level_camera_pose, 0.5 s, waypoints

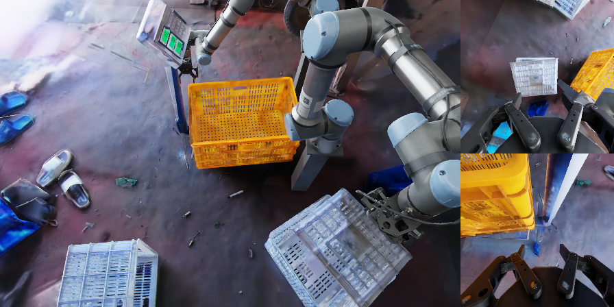R -259 1416 1202, 0 91 -41, -100 0 0, 78. L 402 793 193, 0 100 0, -54 0 84, 88. Camera 1749, 0 89 45, 100 0 0
R435854550500591459400500500078 L600698298500600500446500584088

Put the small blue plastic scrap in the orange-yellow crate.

R438909558498591459400500506078 L600698298500600500445500584088
